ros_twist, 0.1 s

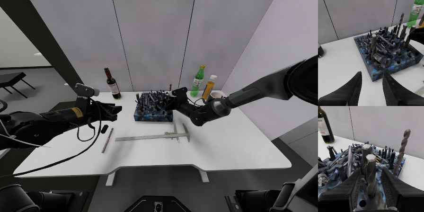R 417 -65 132, 82 49 -29, 51 -86 -1, 32. L 290 174 193, 79 -37 -49, -42 -91 0, 32. Camera 17 -11 456, 73 0 -68, 0 -100 0

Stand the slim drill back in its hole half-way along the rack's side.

right_twist: {linear: {x: -0.061, y: -0.034, z: 0.017}, angular: {x: 0.00, y: 0.00, z: 0.00}}
right_gripper: {position: 0.032}
left_twist: {linear: {x: -0.008, y: 0.055, z: -0.063}, angular: {x: 0.16, y: 0.66, z: 0.21}}
left_gripper: {position: 0.032}
